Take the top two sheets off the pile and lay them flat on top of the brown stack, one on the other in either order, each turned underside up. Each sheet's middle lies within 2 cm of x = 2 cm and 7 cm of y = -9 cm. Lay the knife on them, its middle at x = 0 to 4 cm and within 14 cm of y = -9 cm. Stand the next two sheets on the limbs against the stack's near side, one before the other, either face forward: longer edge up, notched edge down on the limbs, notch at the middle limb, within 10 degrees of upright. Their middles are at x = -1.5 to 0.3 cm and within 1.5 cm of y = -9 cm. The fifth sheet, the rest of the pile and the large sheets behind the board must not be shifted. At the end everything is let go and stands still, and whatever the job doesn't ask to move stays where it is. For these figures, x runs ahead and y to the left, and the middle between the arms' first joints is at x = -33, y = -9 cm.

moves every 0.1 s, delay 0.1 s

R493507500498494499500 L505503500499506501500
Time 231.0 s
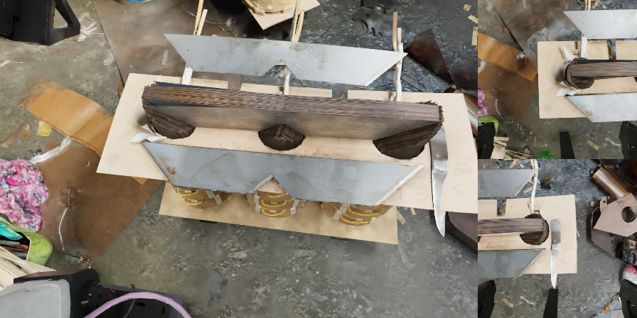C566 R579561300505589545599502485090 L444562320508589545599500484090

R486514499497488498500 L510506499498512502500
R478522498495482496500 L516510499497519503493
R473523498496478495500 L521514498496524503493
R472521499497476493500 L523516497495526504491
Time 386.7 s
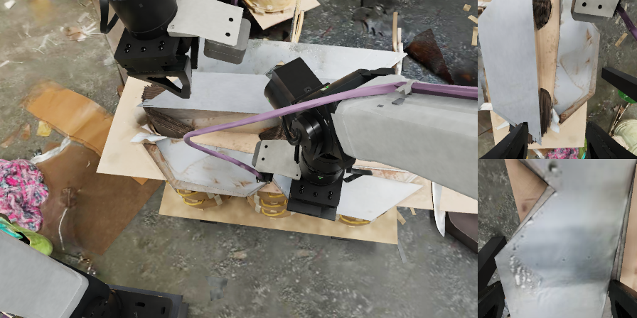C566 R524631296503600504525495597075 L481585317517598493486496401041

R500504497
R500504497
R500504497
R500504497
R500504497
R500504497
R500504497
R500504497
R500504497
R500504497
R500504497
R500504497
R500500498
R500496498
R501492498
R501487498
R502485497
R503484496
R503484497
R503484498
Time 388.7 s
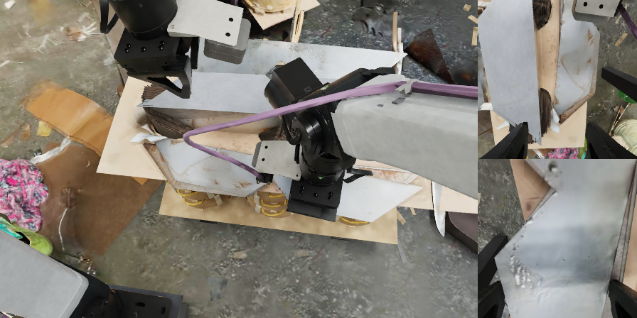C566 R524631295503600503525497597075 L481585317517598493486496401041

R503484499
R503485500
R503485500
R503485501
R503485501
R503485501
R503485501
R503485501
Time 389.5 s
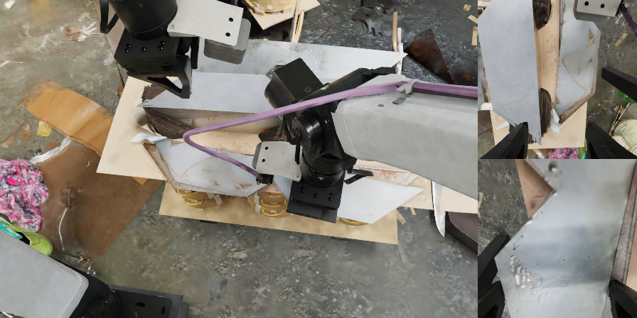C566 R524631295503600502525497597075 L481585317517598493486496401041

R502486502
R499489505503499501490
R497492508504499502490
R497495508504499502490
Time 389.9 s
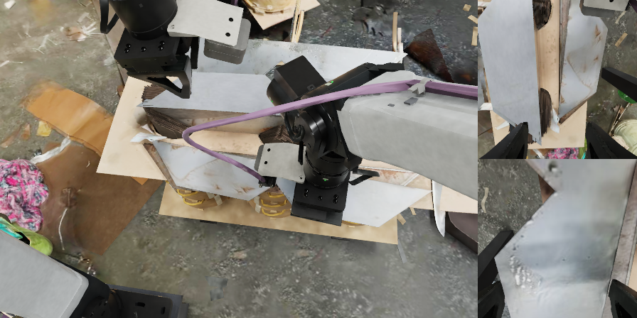C566 R526628293504600500524500597075 L481585317517598493486496401041

R497496509504500502490
R497496509504500502490
R497496509504500502490
R497496509504500502490
R497496509504500502490
R497496509504500502490
R497496509504500502490
R497496509504501502490
R499494510505500500490
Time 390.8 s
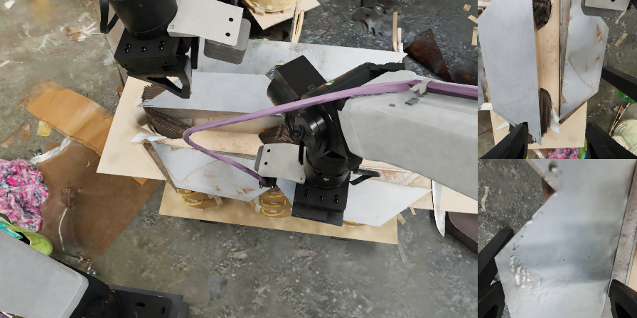C566 R526628293504600500523500597075 L481585317517598493486496401041

R501492511507500499490
R503487513511500497490
R504481514513499496490
R503477516517498496490
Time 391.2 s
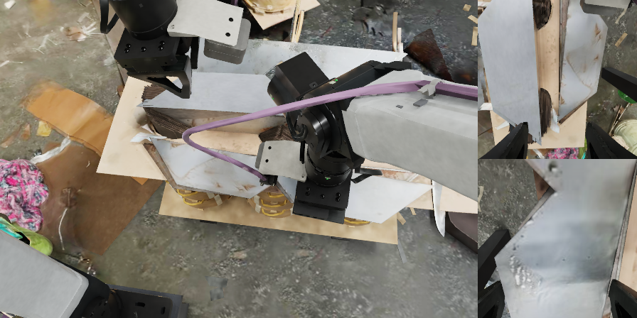C566 R526626294504600502523497597075 L481585317517598493486496401041

R502476517519498496490
R500477518521498496490
R500480518522499496490
R499482520524500497490
